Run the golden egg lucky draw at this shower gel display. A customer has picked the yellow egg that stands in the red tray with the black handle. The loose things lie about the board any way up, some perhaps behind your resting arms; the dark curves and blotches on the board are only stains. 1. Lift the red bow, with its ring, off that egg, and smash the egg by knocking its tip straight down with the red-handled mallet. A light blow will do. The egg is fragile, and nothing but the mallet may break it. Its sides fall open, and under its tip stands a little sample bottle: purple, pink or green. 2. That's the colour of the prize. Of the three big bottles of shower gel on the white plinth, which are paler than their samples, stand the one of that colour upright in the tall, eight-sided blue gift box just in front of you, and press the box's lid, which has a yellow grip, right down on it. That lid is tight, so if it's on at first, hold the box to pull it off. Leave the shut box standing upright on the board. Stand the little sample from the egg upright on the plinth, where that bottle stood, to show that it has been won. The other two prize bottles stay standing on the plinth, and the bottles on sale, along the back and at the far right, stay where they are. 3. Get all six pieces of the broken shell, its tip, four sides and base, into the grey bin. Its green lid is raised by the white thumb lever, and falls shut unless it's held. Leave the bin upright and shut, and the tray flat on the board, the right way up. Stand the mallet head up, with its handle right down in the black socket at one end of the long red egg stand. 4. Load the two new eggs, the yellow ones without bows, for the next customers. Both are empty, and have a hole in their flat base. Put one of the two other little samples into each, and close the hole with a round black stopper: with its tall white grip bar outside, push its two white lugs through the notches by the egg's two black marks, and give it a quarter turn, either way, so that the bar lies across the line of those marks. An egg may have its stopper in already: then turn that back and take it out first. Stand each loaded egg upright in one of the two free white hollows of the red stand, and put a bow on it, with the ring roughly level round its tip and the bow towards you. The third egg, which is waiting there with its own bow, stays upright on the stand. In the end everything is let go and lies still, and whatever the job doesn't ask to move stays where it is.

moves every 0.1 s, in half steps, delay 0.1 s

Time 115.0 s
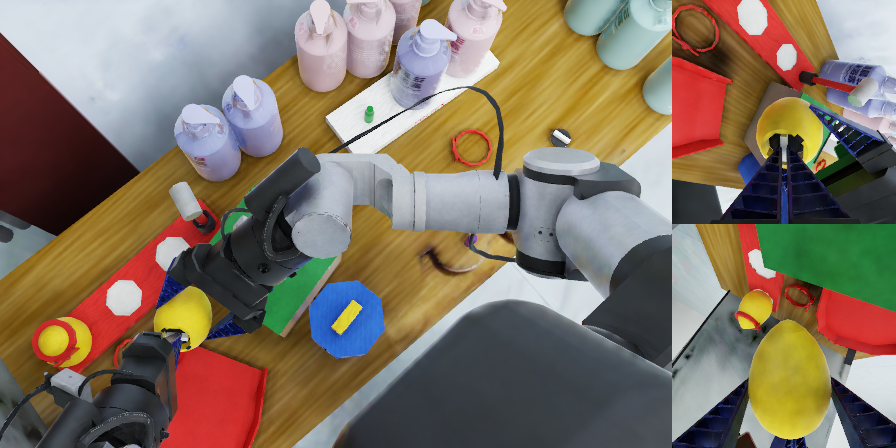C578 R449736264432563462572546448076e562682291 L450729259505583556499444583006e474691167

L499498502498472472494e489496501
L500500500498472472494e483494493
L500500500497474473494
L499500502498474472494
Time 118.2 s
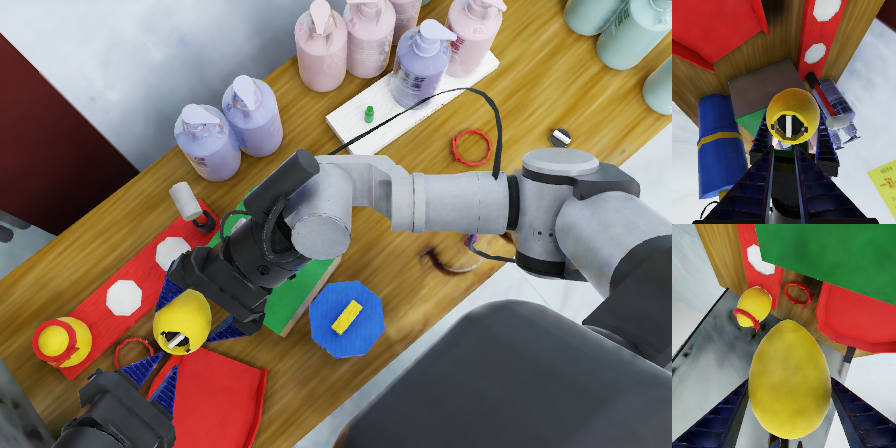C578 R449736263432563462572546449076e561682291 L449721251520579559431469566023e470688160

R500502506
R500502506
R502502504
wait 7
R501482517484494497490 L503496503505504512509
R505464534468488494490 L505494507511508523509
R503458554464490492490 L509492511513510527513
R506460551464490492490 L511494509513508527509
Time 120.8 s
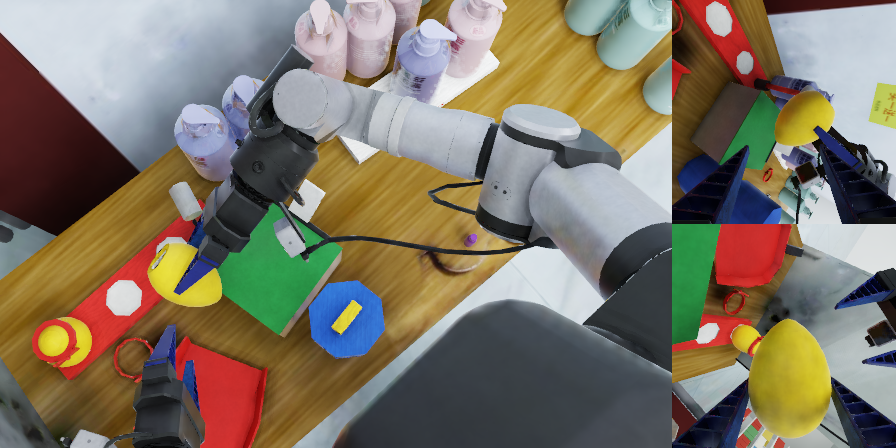C578 R451722277443545431505418442076e552673299 L453716257486557581486418556074e493683143

R502500494443542431490e507502501 L509494508513508527509e512480474
R502500494446540434490e502500501 L509498505512508526513
R500496494449538440490 L510498506513508525509
R501500496468524458490 L507500504508506515505
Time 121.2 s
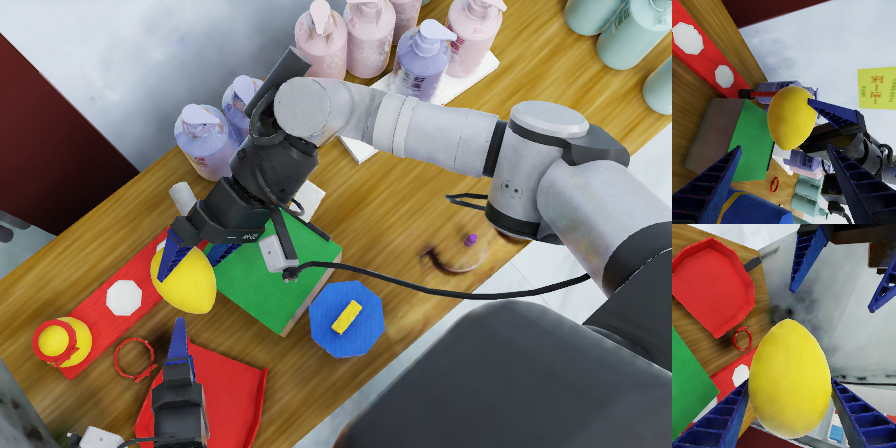C578 R451722276443545431449415487076e554673301 L455714258481545587507412547089e495680138

R501500498468526458490 L509502502507506517508
R500498497455536445490 L506496505511506523508
R500498497466526460490 L507502504507504517505
R500498497488508487490 L504504501500502506500
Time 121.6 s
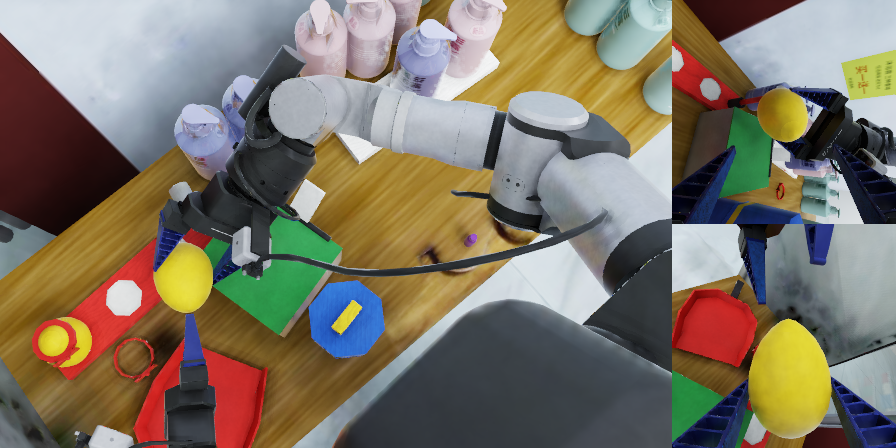C578 R451722276443545431424439522076e554671302 L456713259479536591521411540099e494678135

hold
hold
hold
hold
hold
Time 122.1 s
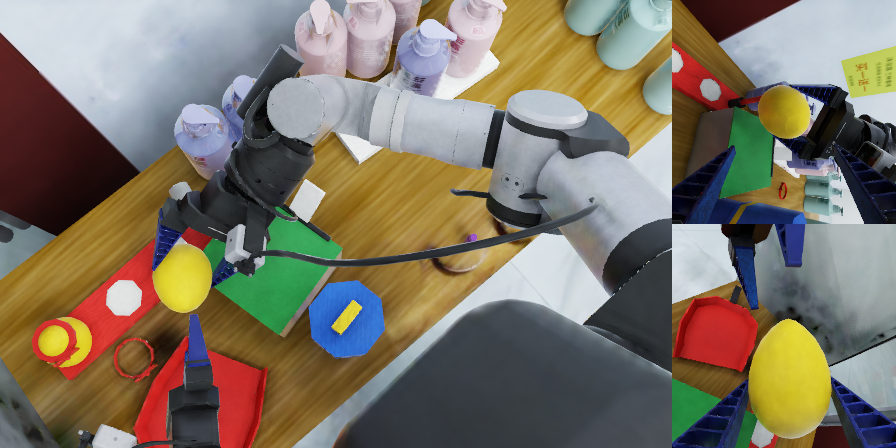C578 R451722276443545431423442525076e553671302 L456714259479536591522411540099e493678135

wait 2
L493514523509502502500
L487528545514502505500
L489534549509502502500
L492526549504502501500
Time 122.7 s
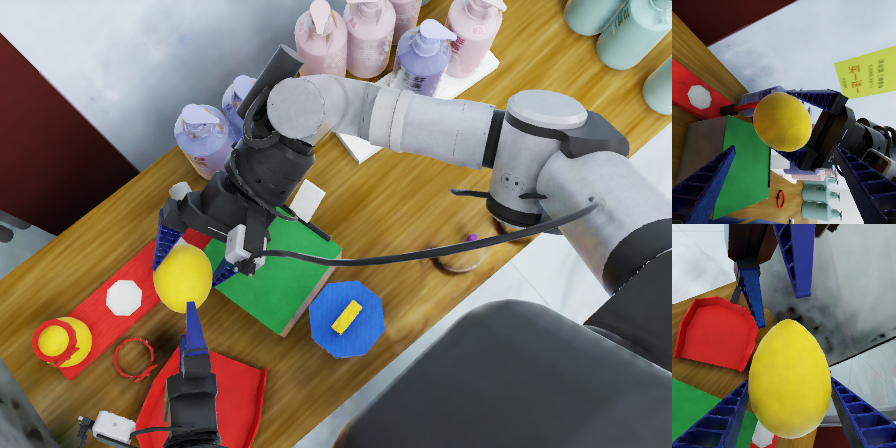C578 R451722276444545431423442525076e553671302 L455717265479530593525410535099e489680138

L489518549
L490518547
L492516546
Re499490510 L492516546
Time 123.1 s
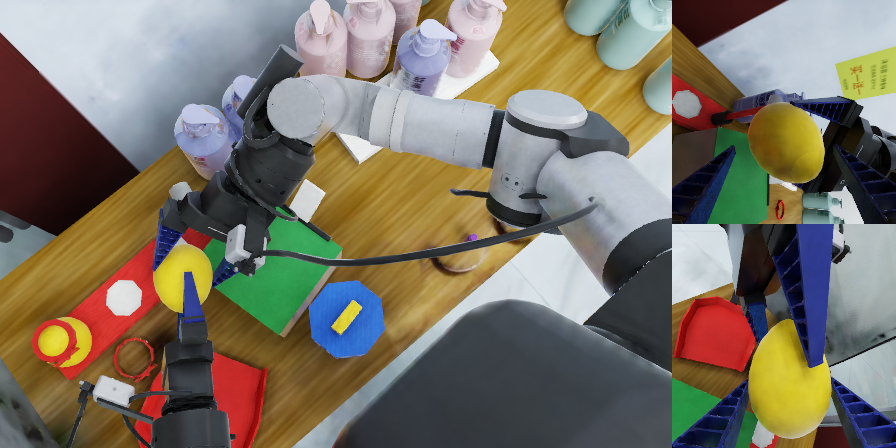C578 R451722276444545431423442525076e553670302 L452720275479528594525409533099e486686146

Re499490510 L495512527500500500465
L501506508500500500465
L501504498498500499477
L502500501500500500485
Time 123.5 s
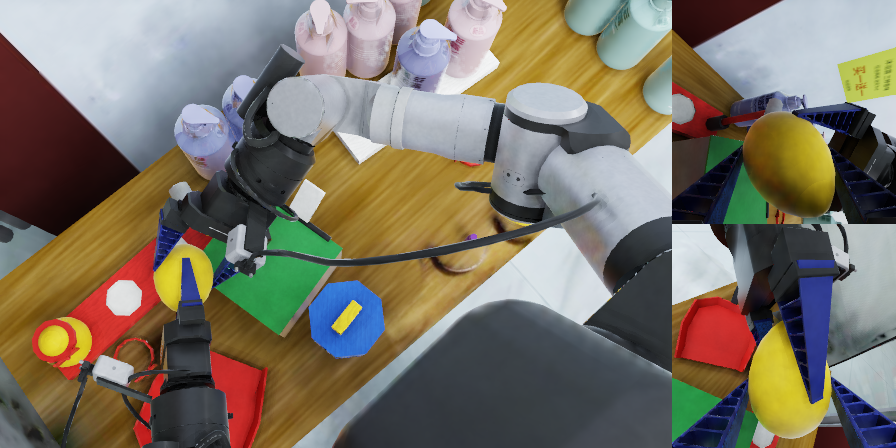C578 R451722276444545431422442525076e553669304 L451722280479528594525409533079e485688152

L500500500500500500485
L500500500501500498485
R498500499500500500525 L501502498
R500500500500500500525 L503500500
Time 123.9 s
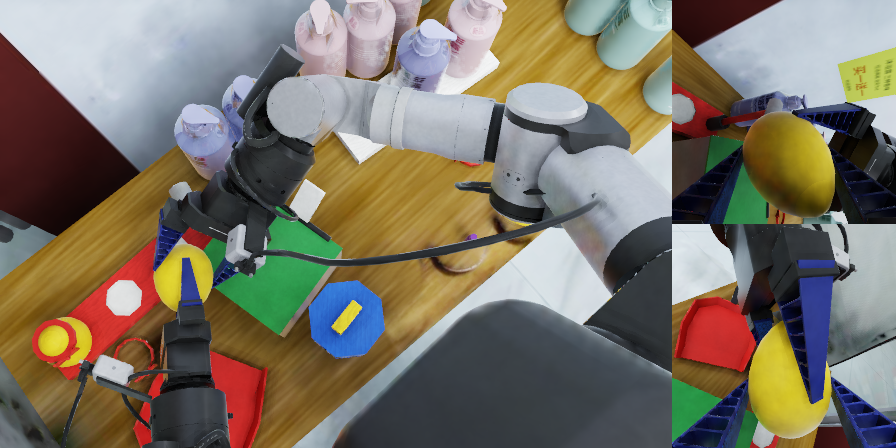C578 R451722276444545431423442525079e553669304 L451722280479528594525409533080e485688152

R500500500500500500519
hold
hold
hold
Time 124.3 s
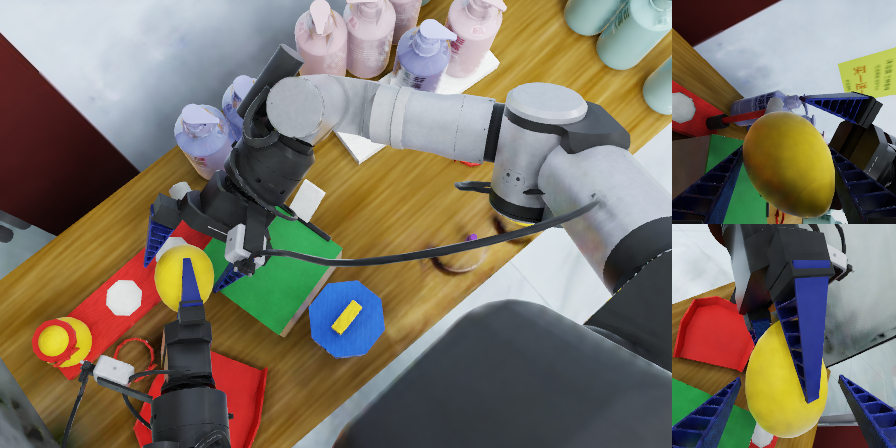C578 R451722276444545431423442525100e554669304 L452722279480528594525409533080e485688151

hold
R518488519
R534474540
R542470553
R541472547501498498500
R551486539507494501500 L483506501486500495490
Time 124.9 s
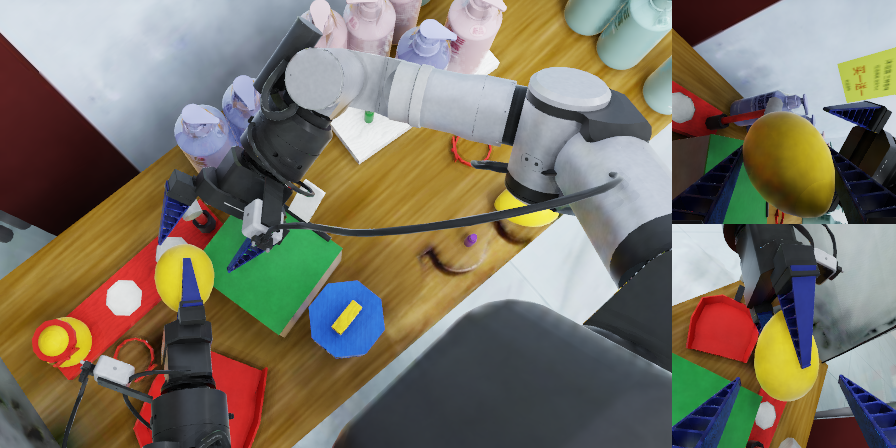C578 R457718284444545431422442525100e559667307 L452722279479528594525409533080e485688152

R556498536513490503500 L468514504470500492490
R564510530516488503500 L451506505467498492490
R564514530517486505500 L452504506468498491490
R567520527517486505500 L455508506465500491490
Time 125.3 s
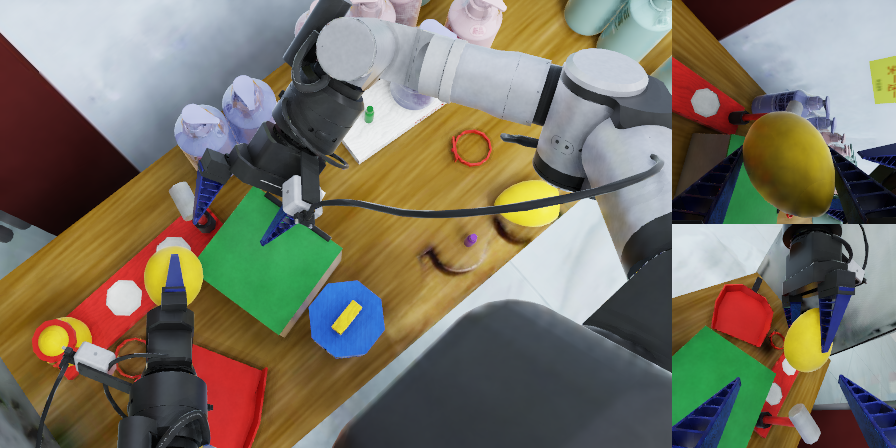C578 R469717291448550431423438514100e566664311 L446726280482548586519416551080e484691160

R566520528519486503500 L458510508465500491490e417498555
R567520527519486503500 L461518514465500491490e412490561
R566518528519484503500 L466526518464500492490
R567520527519484503500 L475532529465500491490
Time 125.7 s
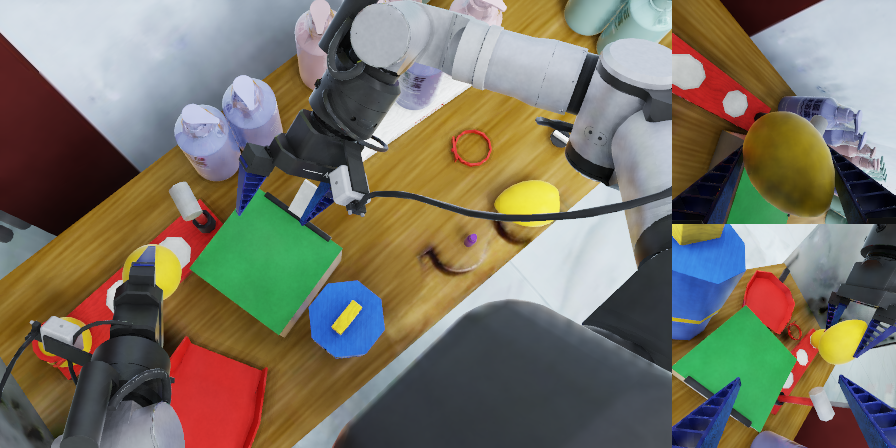C578 R482721297453558433424435497100e575662312 L439729281487570571512431571080e471690172

R566518528519486503500 L478538531465500491490
R567520527519486503500 L484544534465500491490e442466593
R567518527519486503500 L485548535465500491490e447458594
R567518527517486505500 L488554529471502493490
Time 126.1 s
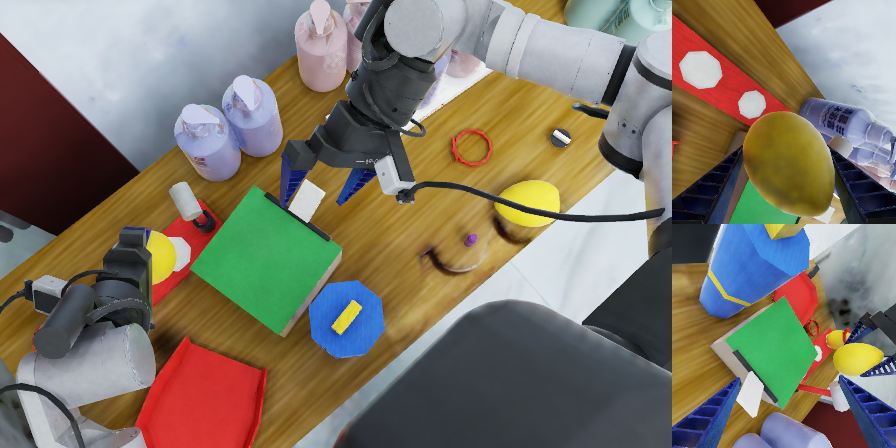C578 R495725302458566437427434480100e582659313 L436737288492585552508449586080e460686190

R567518527517486505500 L492556525478500494490
R542512516510492501500 L498536511488500495490
R536510513508492499500 L499530507
R539510516511490502500 L500538506497500500490
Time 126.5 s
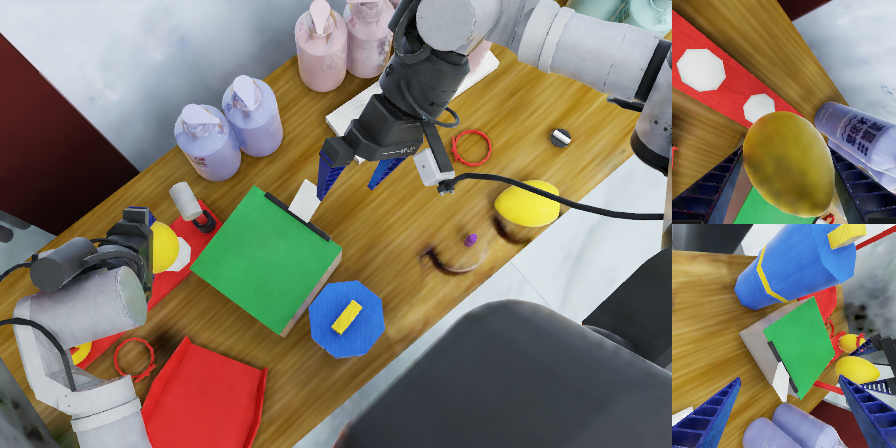C578 R505728307461571441431435467100e589657313 L434746292495591541506459591080e457681202

R544512520511492502500 L503542505e491488513
R523508510507496501500 L500522503e483488507
R520506507506496500500 L493518499
R520506507506494500500 L496520502
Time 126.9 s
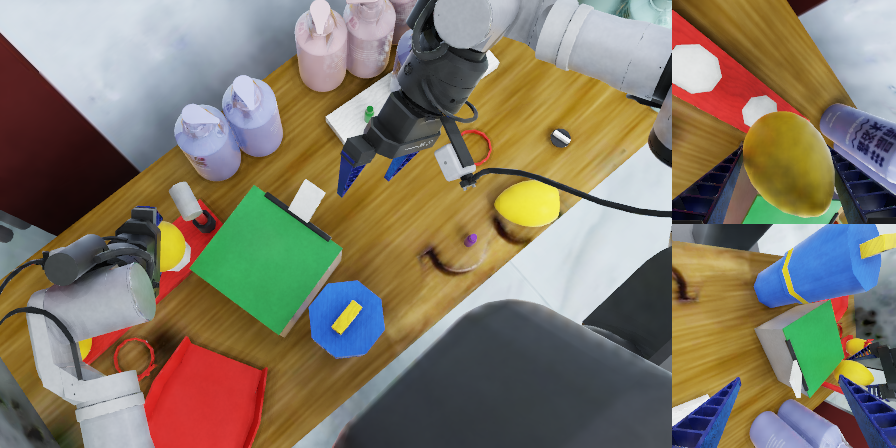C578 R512730309463574443434437460100e593655313 L435752293495591540507460591079e456679204

R523506510506496500500 L502520501
R519506506504496501500 L502516501
R516504506 L499514502
R513504506504498501500 L499512502e488490505
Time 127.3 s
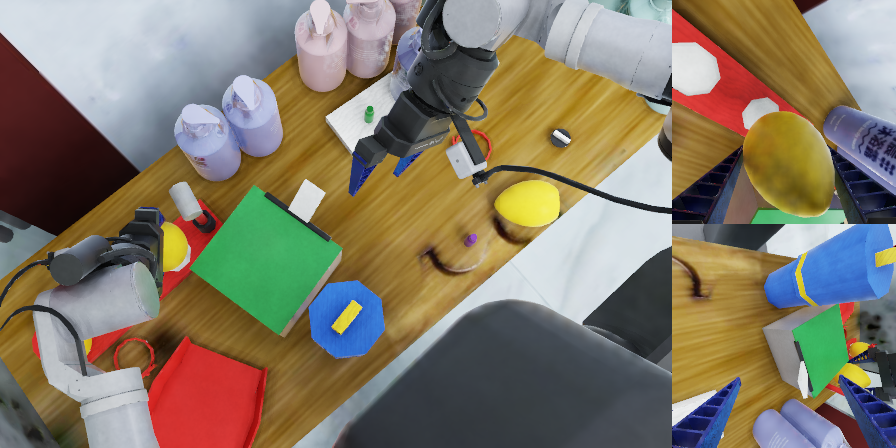C578 R515731311465576445436438456100e595654312 L436756294496592540506460592079e456679205

R513504506 L499510502e486488504
R513504503503498500500 L494510498
R512504505504496501500 L496512499
R509502505 L497508500
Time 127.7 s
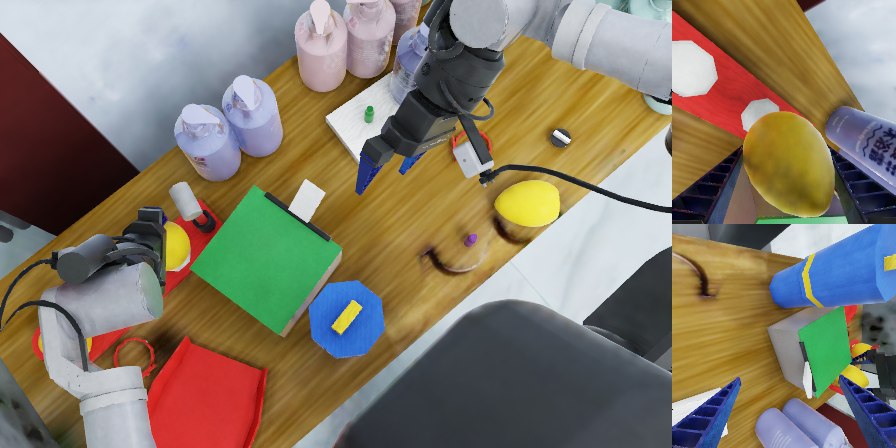C578 R517732311465576446437438454100e596654312 L436758294495591540507460592079e455678206

R506500502
hold
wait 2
R526510510508494499500 L496516499
R554518518517488502500 L493532499
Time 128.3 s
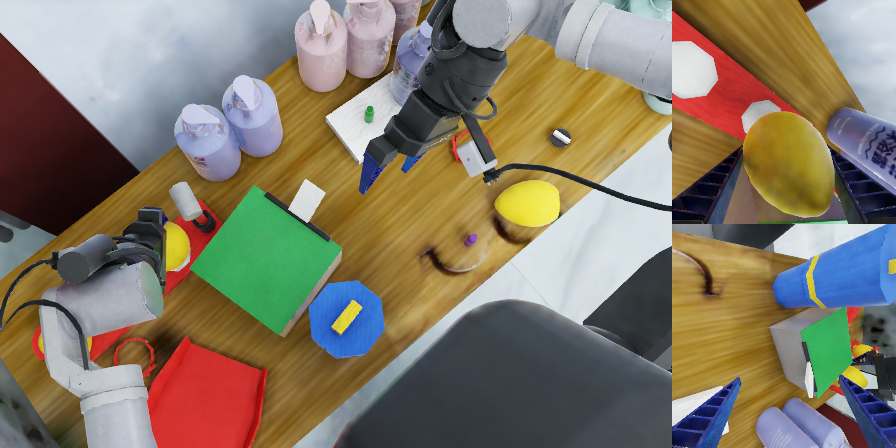C578 R519732312466578447438439451100e598653312 L435759295495592540507460592079e456678207

R568522517520484504500 L495540496
R566522513520484504500 L497540497
R566524510520484504500 L498532499
R567526508520484504500 L498524499
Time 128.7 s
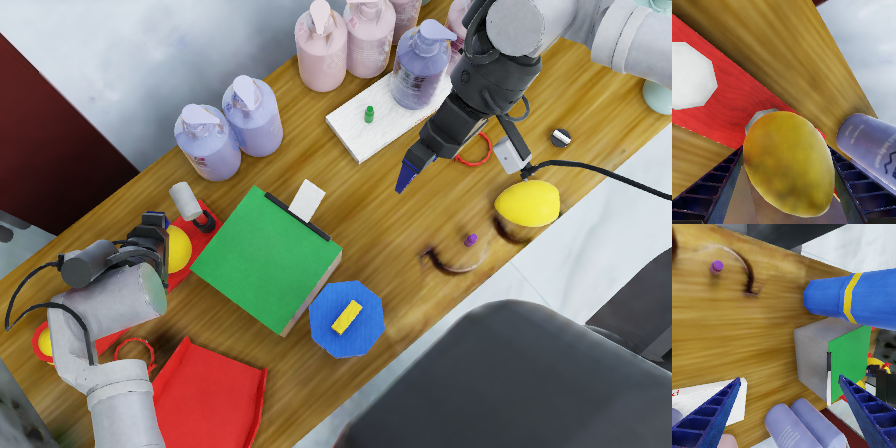C578 R532736316468584455447445436100e605649309 L435767295495592540507460592079e457677210

R568528504521484503500 L498512499
R567526500523482504500 Le489490504
R568526496523482504500 L498500499498500499514e486490501
R569528494523482504500 L495502496499500502511
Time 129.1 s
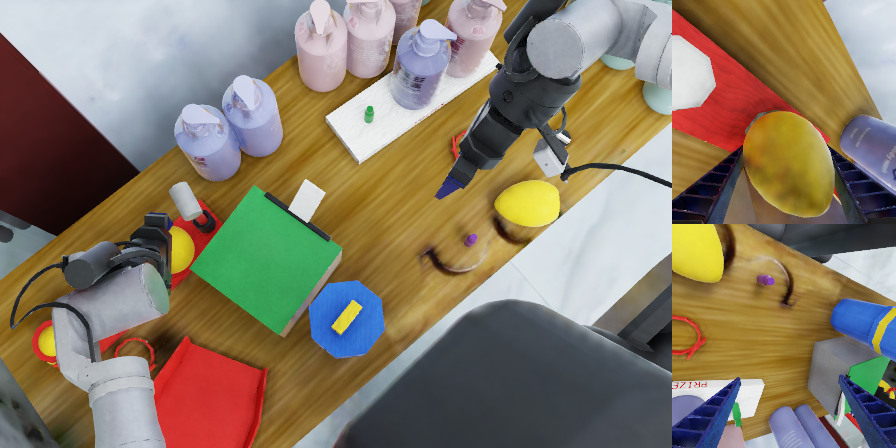C578 R545742317470589466458455421100e614645305 L435769295496592540506460592080e457676211

R568530493522482506500e542484465 L497502497499500502509
R568530493522482506500e540486463 L498504493
R565528493520484504500 L498474487
R562524493519484503500 L500444482
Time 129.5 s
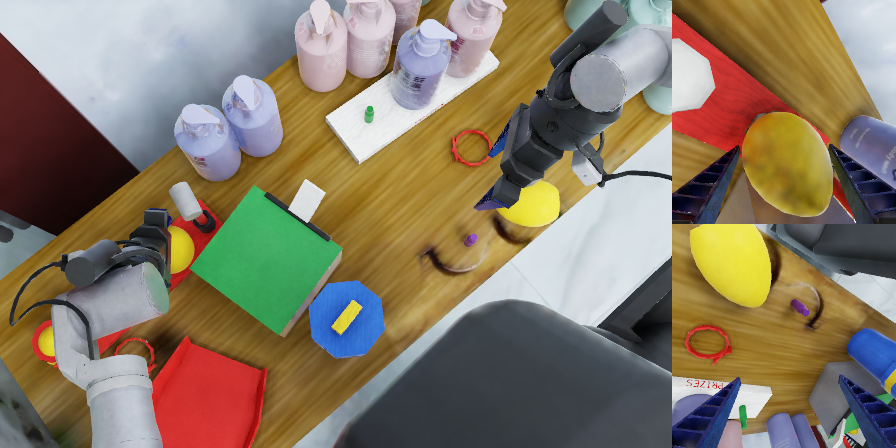C578 R558748316470593477471468410100e622641299 L435768295496592540506461592090e456676210

R544518496514490502500 L499450486
R544518496514490502500 L506450484
R551520497519486503500 L508442475
R542518494513490503500 L505452483
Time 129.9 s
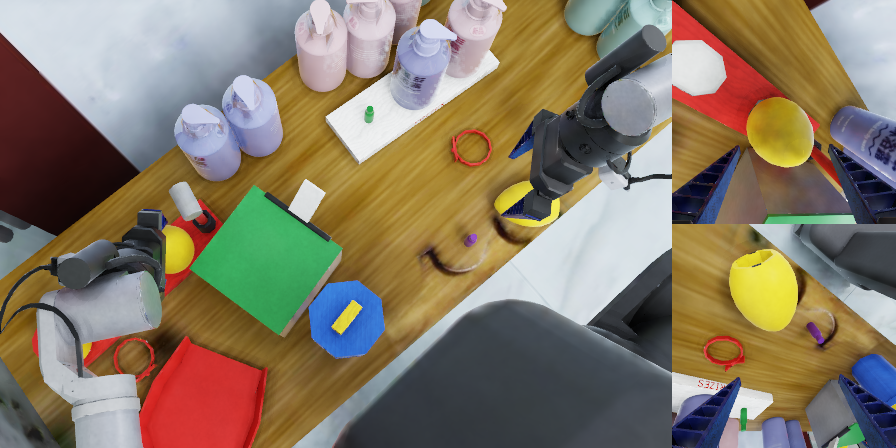C578 R568752316470594486481480404100e627638294 L436757292496592539507461592090e452677203

R538518493512492505500 L509456484
R540518500513490503500 L511458478
R544518496513492501500 L510458480
R527512500509496502500 L506472484
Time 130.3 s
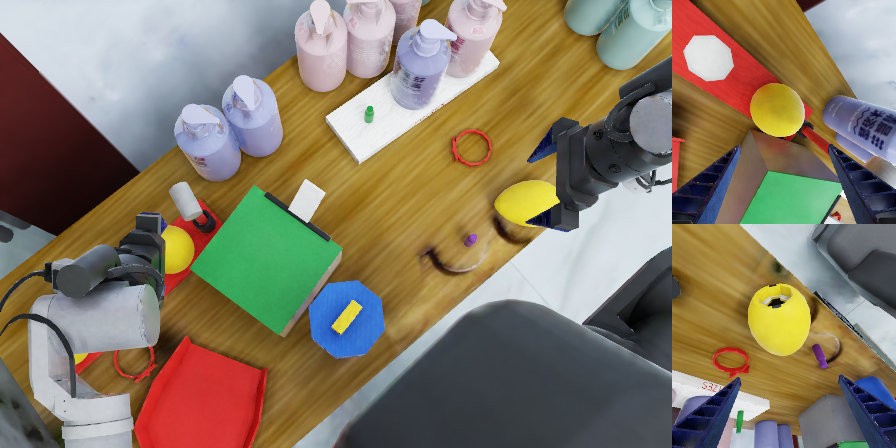C578 R576755315468595493490489401100e631638288 L439747288496592540507461592090e449677197

R524512497506496502500 L499488492
R523510499507496501500 L497500495
R524510497507498501500 L497502495
R517508499504496501500 L497502495
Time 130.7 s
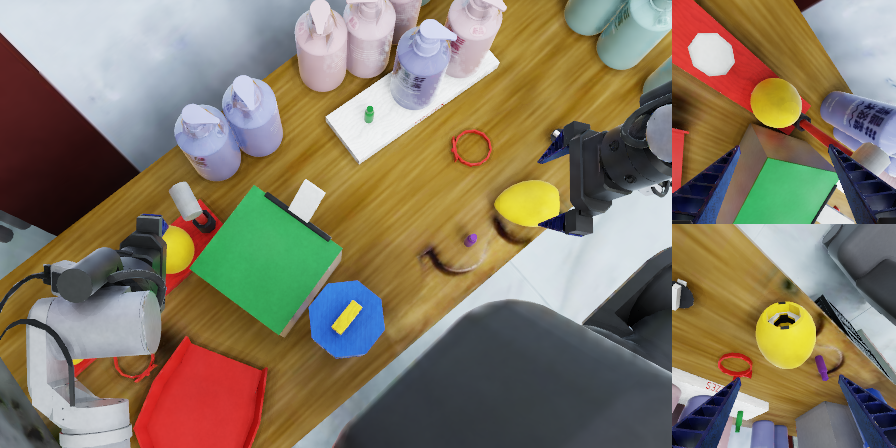C578 R581757315467594497494494400100e632639284 L440744288496592540507460592090e449677195

R514506499504498501500 L497502495
R513506501 L495502493
R513506498503498500500 L494502495
R511506499504498501500 L495502496
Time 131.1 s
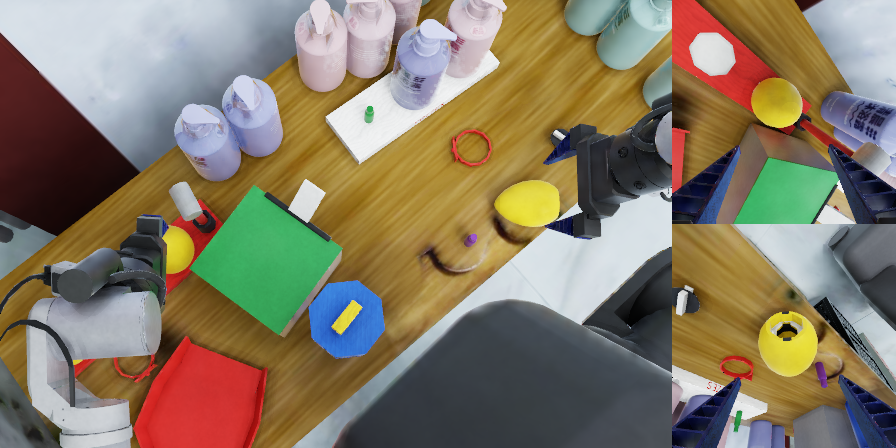C578 R584758315466594499497498400100e633641281 L440744287496592540507461592090e449677195

R513506498e504512480 L497502497
R510504498502500501500 L497502497
R506502500 L497502497
L497502497
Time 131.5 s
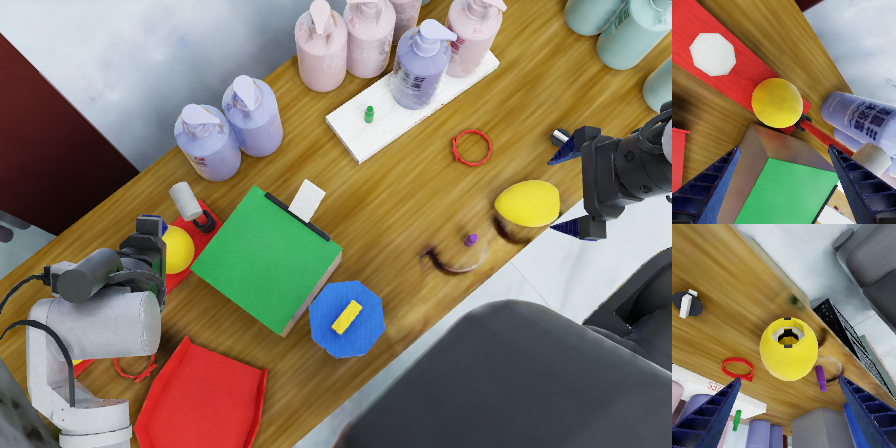C578 R585759315465594501498501400100e634642279 L439744287496592540507461592090e449677195

L497502497
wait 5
R494518500 L516474503502488494500
R490536499498498499500 L532450506508478488500
R490532496 L533450513509484489500
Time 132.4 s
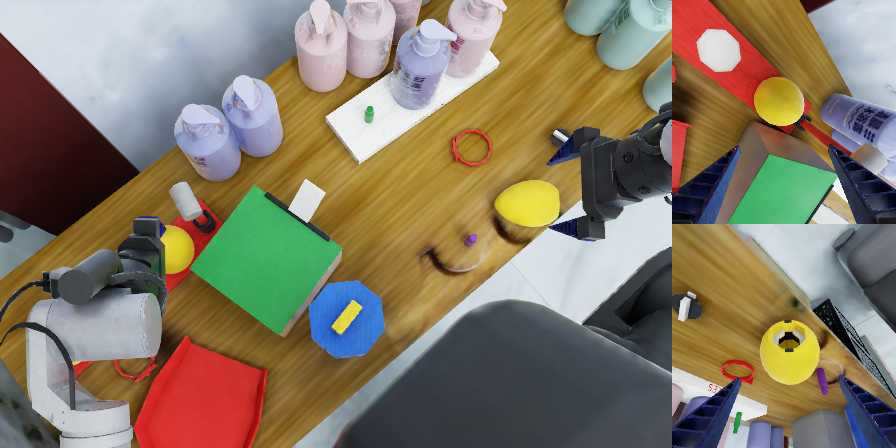C578 R585761315466594501498500400100e633644278 L441742287495592540500460592090e449678194

R490530499 L539456510508488488505
R487536499 L547448510508488485505
R489528498 L540458509506492490500
R490528499 L547462507508498488500
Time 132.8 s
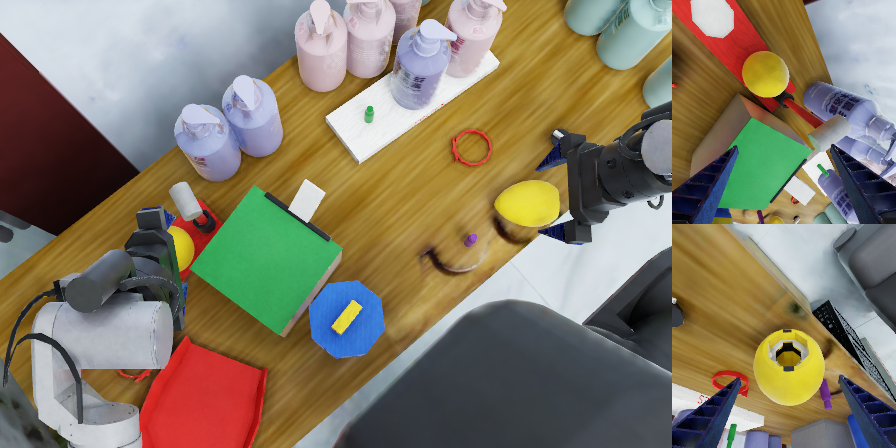C578 R583768315466594500499500400100e631651279 L448732288499590544487456589094e451679193

R490534499 L558462503508500485500
R489528498 L550466504506502487500
R496512499500500500461 L550466504506504487500
R500502500500498500461 L560462502507502483500e521514500
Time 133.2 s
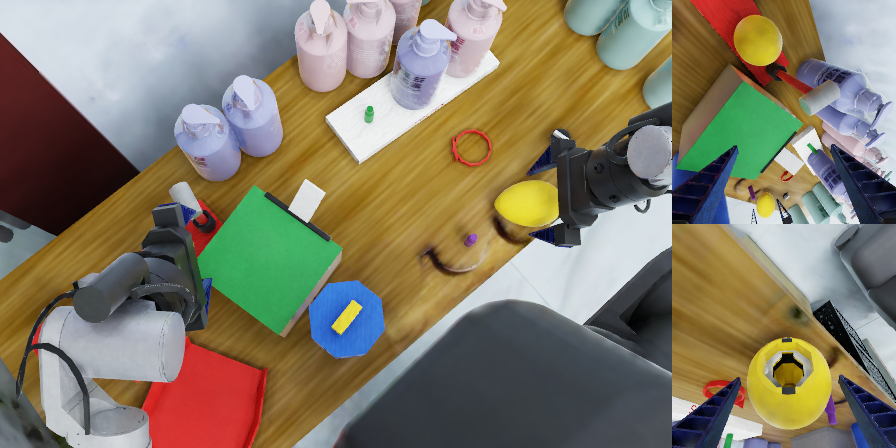C578 R581773315466594500499500400094e628655279 L457726289506588547482454587094e452681192

R500500500500498500474 L553468504506502487500e520514502
R499500502500500500486 L551468502506504487500
R499500502500500500486 L560462502509504484500
R499500502500500500486 L551468502508504485500
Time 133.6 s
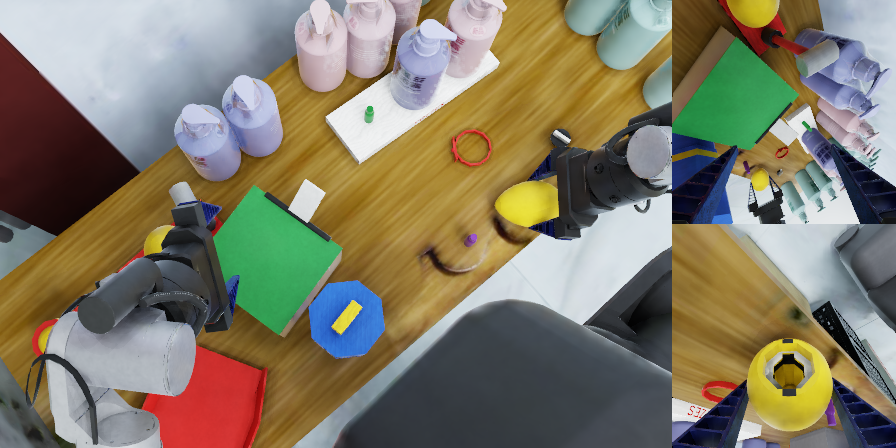C578 R581773314466594500499500400076e628655279 L468719289516585551479453585094e455683192

L552468501506504487505
L561462500509502484505
L551468500509504487500e501502493
L549472495508504485500e499502486
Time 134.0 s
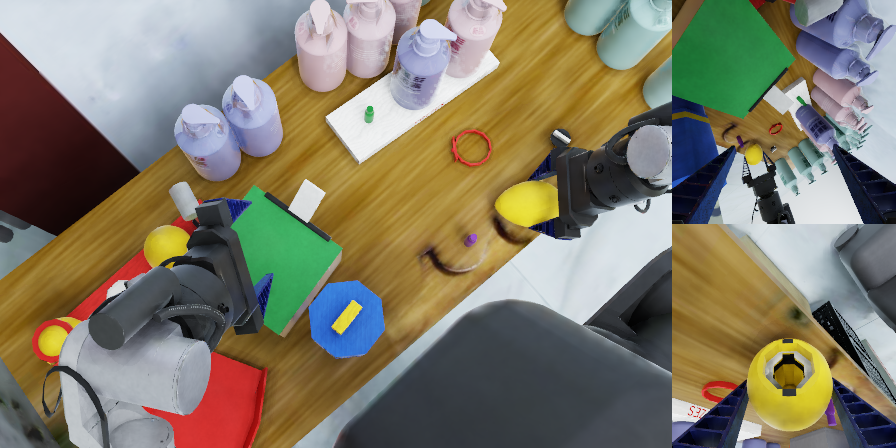C578 R581773314466594500499499400076e628655279 L478713289526580555475451583098e458685191

L559468493510504482500
L549476495509504487500
R499470502 L548476491509504484500
R497442500 L562470487514506478500
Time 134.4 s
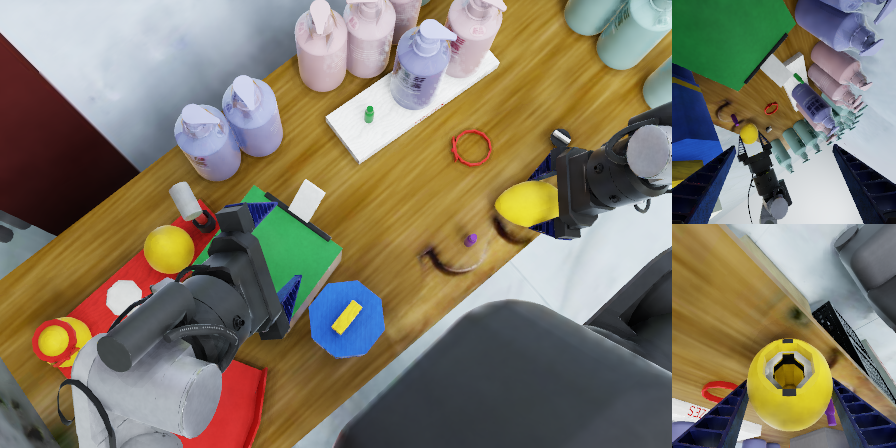C578 R581772314466594500499499400076e629654279 L487708287535573558471449581098e460686188

R497454503 L543480490510504485500
R483460493494498498490 L540484487510502485500e509506468
R469448486488500495490 L557476484514504478500e517508454
R474460490493496496490e503470518 L543488482509504484500
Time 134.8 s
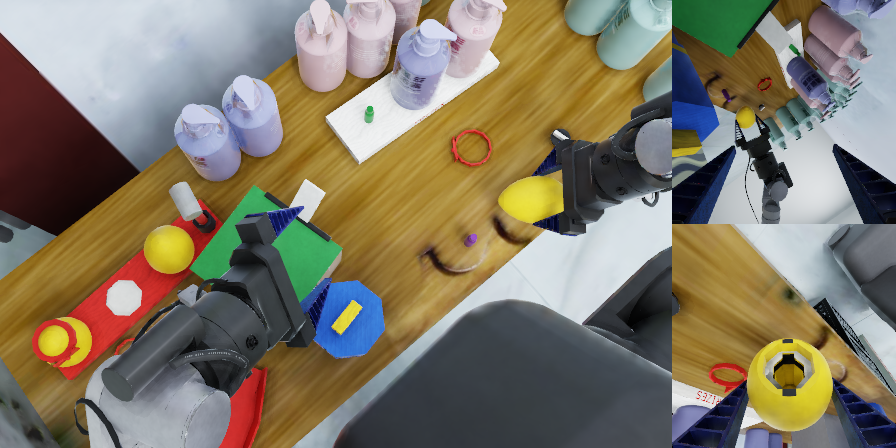C578 R579763314467594497497496400076e631646282 L497703285545563563466446577098e464688182

R470468479488494495490e496482520 L539488483510504485500
R459460477483498493490 L550484480514504481500
R458462487487496497490 L543488482510504482500
R459462483486496495490 L546486481512504481500
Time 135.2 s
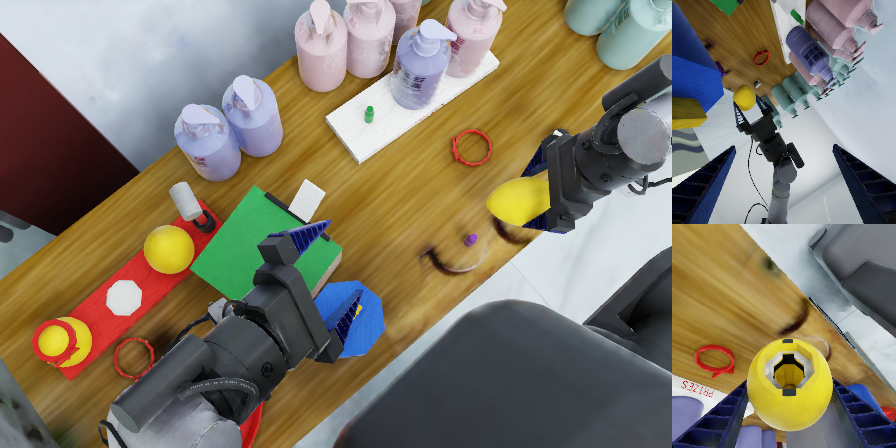C578 R573755311471595488498487401076e630640288 L505701281553552566462445574098e469690174

R456456477481498491490 L551480478516504479500e527502454
R458462487488496495490 L544488480510502482500e517498462
R462464483487496497490 L519496490504502493500
R457456476483498493490 L507496498
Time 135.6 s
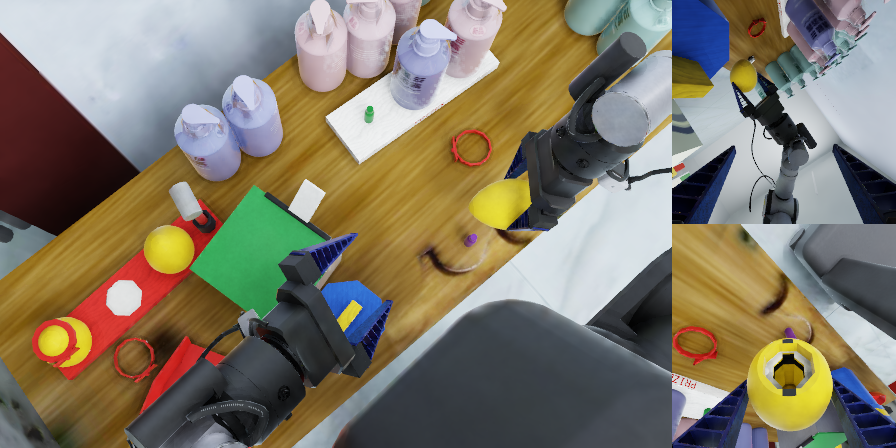C578 R565748307476594477498476403076e626638295 L513699278560541569456444571098e473691167

R459462486486498495490 L503498500
R461462484486496495490 L503498500
R458458479481498491490 L503498500
R459464486487498497490 L503498500
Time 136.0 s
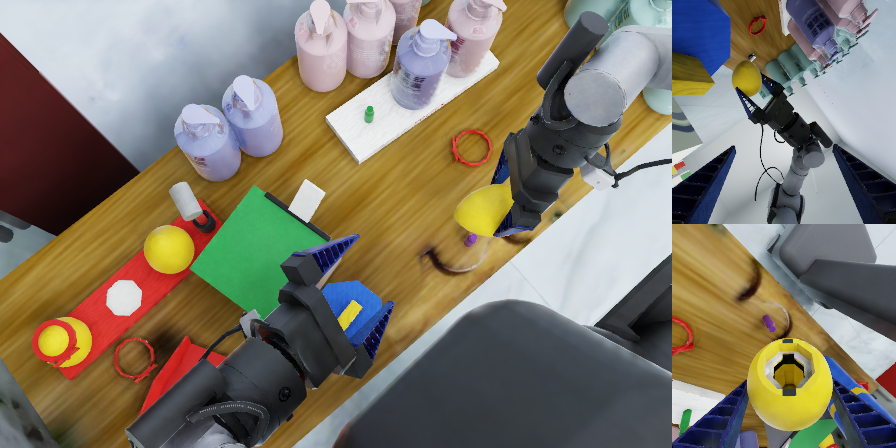C578 R557739303481592465497464407076e622638300 L513699278560540569456444571098e473691167

R459464483487498497490 L503498500
R457456476481498491490
R459464486486498495490 Le489496498
R462464485486498495490 Le487496497
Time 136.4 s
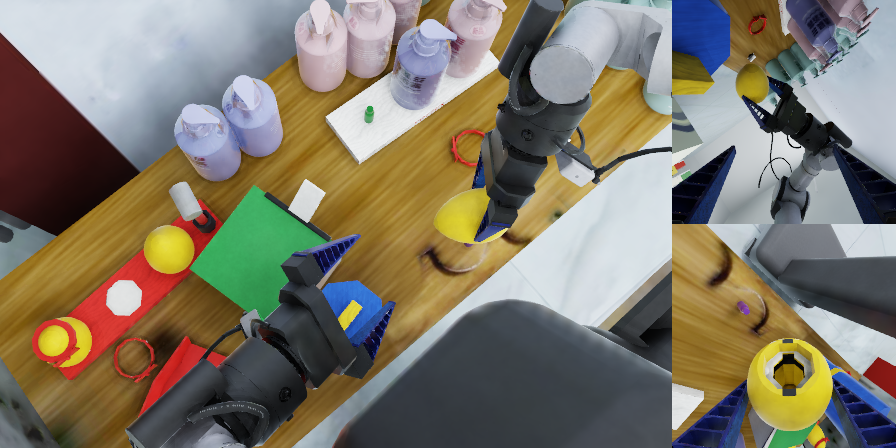C578 R549731299485588455496454411076e616641305 L513699278561540569456444571098e473691167

R458458479483500493490
R459464486487498497490
R462464485486498495490
R458456479481500491490
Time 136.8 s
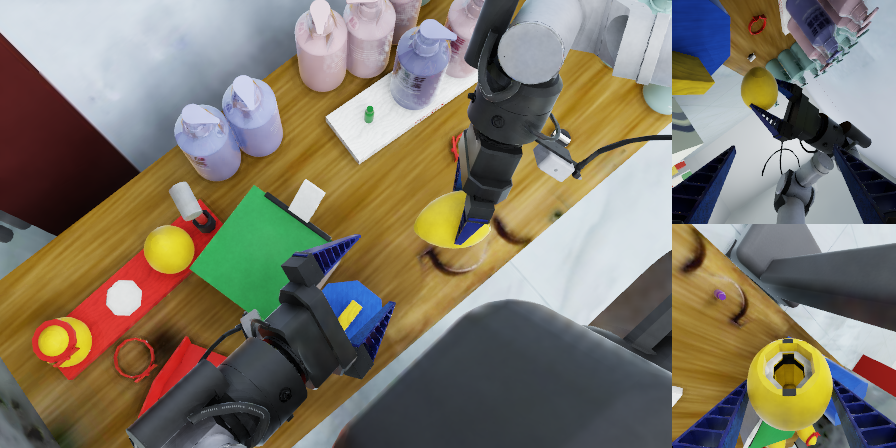C578 R542724296489583445494444417076e610645309 L513699278561540569457444571098e471690167

R462464485486500495490
R465468485486498495490
R465464482484498494490
R461464484486498495490
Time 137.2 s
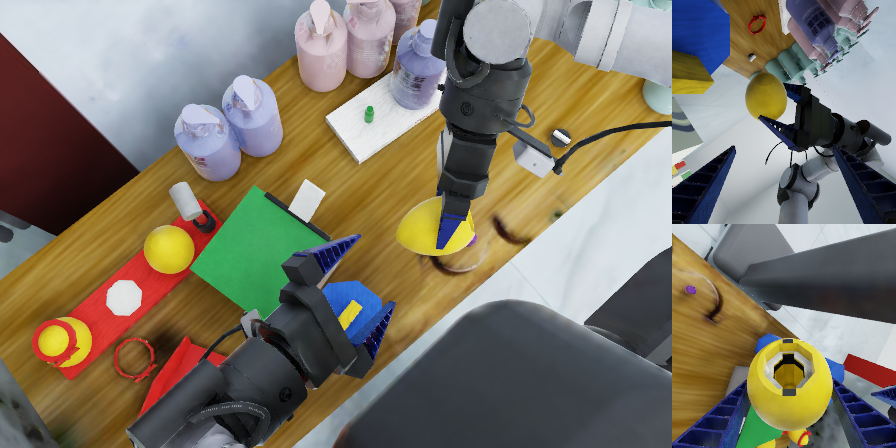C578 R534716292493576436491435424076e602648312 L513698278561540569457444571098e471690167

R480480493493500496490
R484484494494500498490
R484482491493500496490
R481482491493500496490
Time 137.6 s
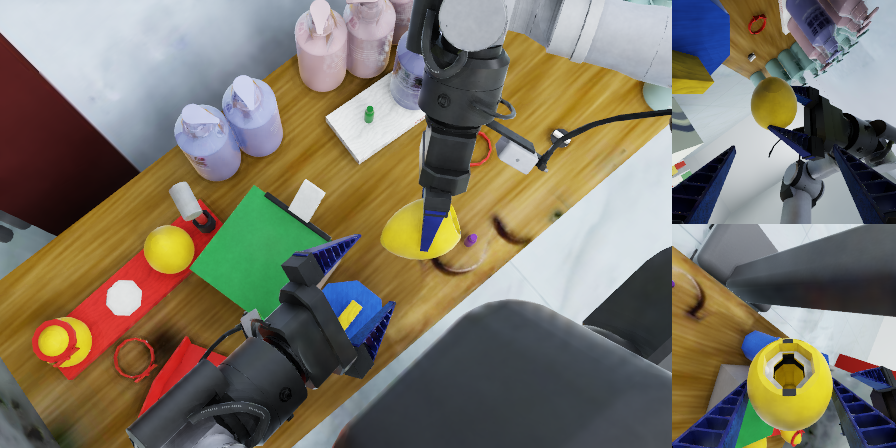C578 R530712290495573431490431428076e596650314 L513698278561540569457444571098e471690167

R485486492494500498490
R488488495e487484512
R491490495496498499490e489480512
R494492500
